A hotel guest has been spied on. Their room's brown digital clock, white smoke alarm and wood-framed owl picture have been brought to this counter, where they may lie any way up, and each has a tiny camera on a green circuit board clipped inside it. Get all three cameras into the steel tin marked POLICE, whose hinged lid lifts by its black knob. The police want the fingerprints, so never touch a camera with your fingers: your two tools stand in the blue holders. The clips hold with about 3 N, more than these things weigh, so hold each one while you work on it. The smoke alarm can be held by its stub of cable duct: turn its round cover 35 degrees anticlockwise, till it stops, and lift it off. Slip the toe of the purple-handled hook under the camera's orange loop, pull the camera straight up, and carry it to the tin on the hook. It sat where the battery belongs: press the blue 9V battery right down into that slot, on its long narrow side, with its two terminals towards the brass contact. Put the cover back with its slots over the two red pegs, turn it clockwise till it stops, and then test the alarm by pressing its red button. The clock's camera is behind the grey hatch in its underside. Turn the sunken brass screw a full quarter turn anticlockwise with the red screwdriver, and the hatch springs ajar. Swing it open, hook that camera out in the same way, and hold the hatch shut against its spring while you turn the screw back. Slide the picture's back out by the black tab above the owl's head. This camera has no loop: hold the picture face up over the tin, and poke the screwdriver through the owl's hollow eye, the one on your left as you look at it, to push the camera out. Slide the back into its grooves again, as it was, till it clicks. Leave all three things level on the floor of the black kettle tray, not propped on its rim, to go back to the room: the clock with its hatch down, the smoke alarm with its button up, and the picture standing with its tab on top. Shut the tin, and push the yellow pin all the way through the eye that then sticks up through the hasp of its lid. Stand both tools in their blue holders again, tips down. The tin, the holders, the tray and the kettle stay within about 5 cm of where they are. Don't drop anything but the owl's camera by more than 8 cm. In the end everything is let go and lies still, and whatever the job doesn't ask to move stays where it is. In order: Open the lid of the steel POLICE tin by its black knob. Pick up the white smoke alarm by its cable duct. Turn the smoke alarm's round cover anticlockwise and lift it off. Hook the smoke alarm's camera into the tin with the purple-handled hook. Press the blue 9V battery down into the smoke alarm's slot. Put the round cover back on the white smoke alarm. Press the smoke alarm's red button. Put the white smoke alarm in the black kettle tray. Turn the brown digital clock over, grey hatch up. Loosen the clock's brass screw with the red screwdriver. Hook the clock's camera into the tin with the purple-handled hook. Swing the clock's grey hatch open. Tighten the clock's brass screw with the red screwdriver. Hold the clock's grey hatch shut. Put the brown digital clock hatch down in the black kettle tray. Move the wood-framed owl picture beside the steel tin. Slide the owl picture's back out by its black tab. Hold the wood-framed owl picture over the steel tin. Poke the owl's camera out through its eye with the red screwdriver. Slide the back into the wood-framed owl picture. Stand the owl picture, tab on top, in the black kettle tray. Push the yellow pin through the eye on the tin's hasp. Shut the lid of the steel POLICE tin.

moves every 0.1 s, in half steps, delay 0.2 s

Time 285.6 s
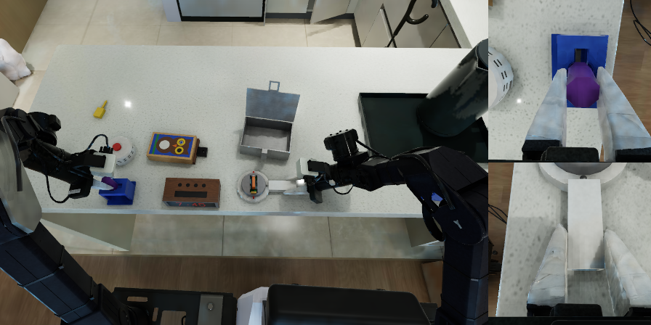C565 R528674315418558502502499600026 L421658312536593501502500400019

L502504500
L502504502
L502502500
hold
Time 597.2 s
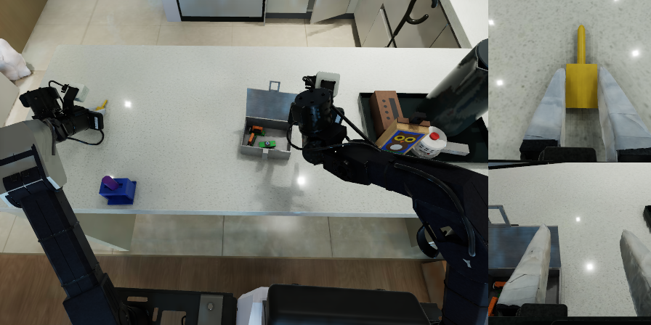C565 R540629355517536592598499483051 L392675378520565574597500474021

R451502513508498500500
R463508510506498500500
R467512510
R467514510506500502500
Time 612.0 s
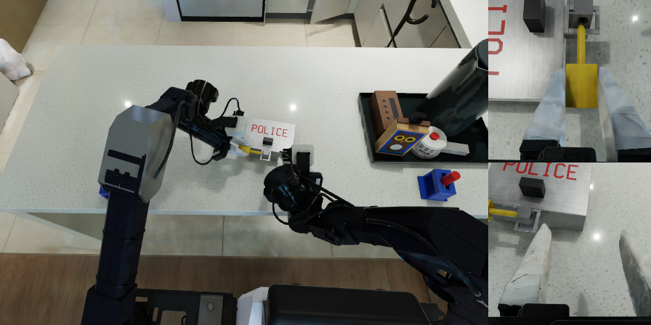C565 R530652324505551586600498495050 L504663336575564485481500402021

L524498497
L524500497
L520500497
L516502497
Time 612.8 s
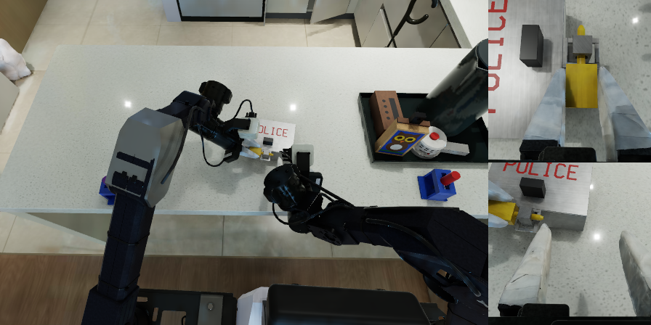C565 R530652324505551586600498495050 L510662335575564485481500402021

L506500500
L504500500
L504500500
L504500500
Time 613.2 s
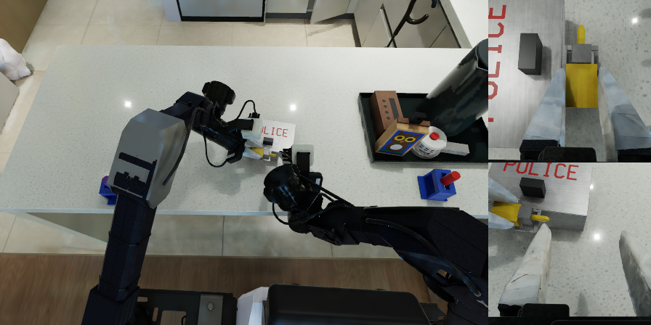C565 R530652324505551586600498495050 L512662334575564485481500402021

L504500500
L504500500
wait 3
L502500500500500500516
L500500500500500500516
L500500500500500500513
L494502502
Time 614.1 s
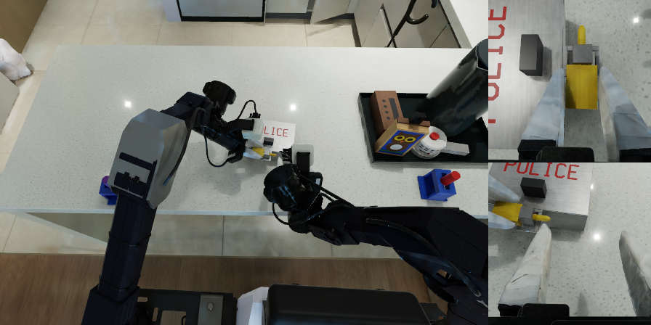C565 R530652324505551586600498495050 L512662334575564485480500402029

L494502502
L496500502
hold
L472480508
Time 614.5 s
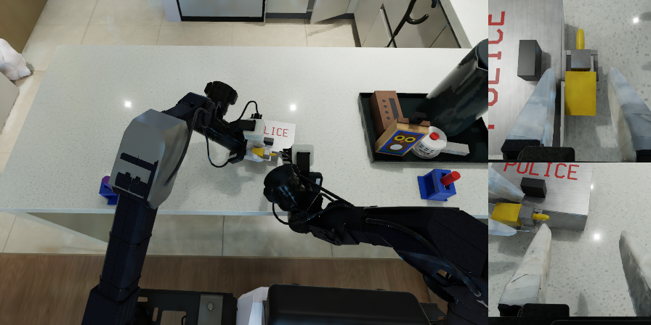C565 R530652324505551586600498495050 L513662334575564485480501402036

L449460511
L431444522
L431436522
L459458515
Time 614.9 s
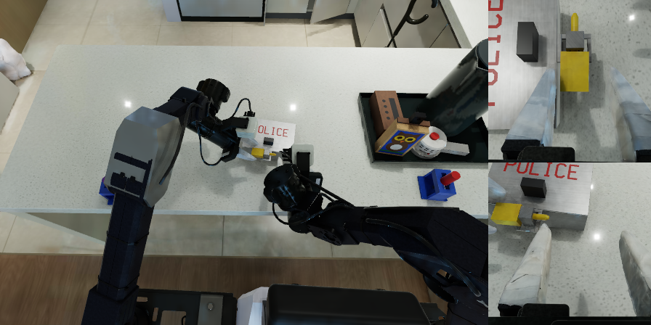C565 R530652324505551586600498495050 L505658335574565484479499402036

L485482509
L500496502
hold
hold
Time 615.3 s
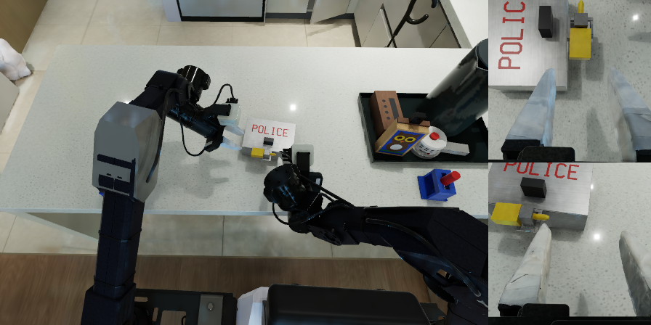C565 R530652324505551586600498495050 L499652337575565486481500402036

hold
hold
hold
hold
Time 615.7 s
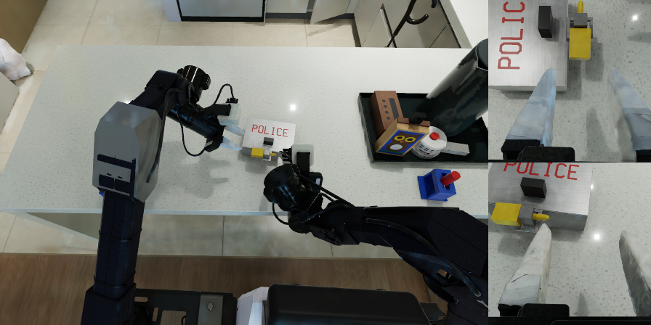C565 R530652324505551586600498495050 L499652337575565486481500402036

hold
hold
hold
hold
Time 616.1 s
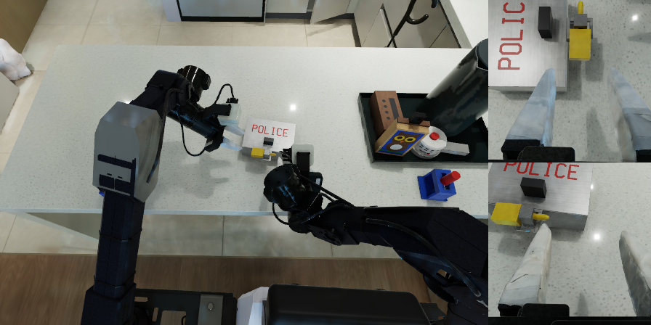C565 R530652324505551586600498495050 L499652337575565486481500402036

hold
hold
hold
hold
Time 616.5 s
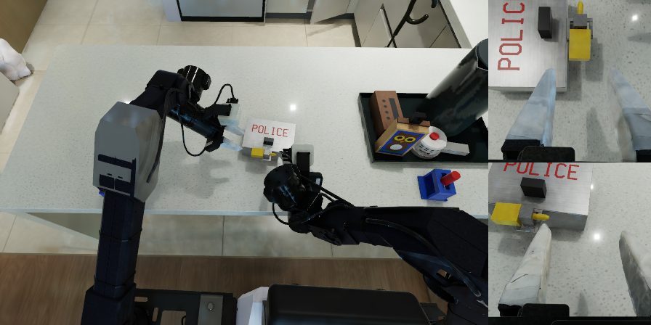C565 R530652324505551586600498495050 L499652337575565485481500402036

done
